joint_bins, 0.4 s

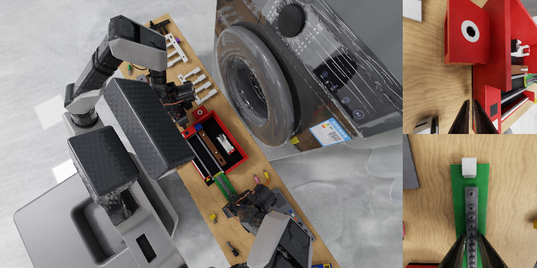R joints 15 110 -34 -13 9 103, 251 -224 363, 1 26 -97, -100 0 -1, 13. L joints -27 117 -37 -24 -18 -25, 247 119 364, 0 -50 -87, -1 -87 50, 0. Camera 186 -105 1167, 13 19 -97, 83 -56 0

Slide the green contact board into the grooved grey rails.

143 129 124 128 119 143 1 128 128 129 128 129 127 0
